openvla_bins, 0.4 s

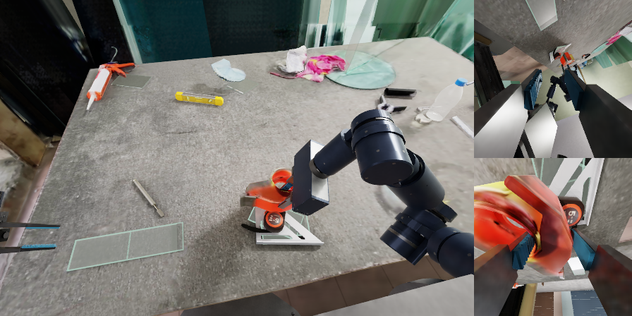R 128 108 621, -34 53 78, -19 77 -61, 44. L -358 150 431, 86 15 48, 4 -97 22, 30. Base. Head -11 52. Camera 681, 0 -63 -78

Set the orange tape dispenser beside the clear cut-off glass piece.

44 119 134 127 139 142 0 128 128 128 128 128 128 84 128 128 128 128 128
